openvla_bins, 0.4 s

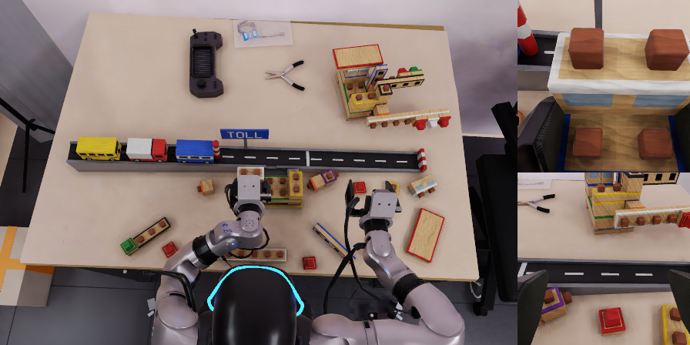R 257 28 885, 4 -81 58, 100 3 -2, 81. L -20 21 944, 0 -64 77, 100 0 0, 63. Camera 985, 0 -34 -94

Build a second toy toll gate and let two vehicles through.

128 128 128 128 128 128 255 131 117 116 141 134 123 254
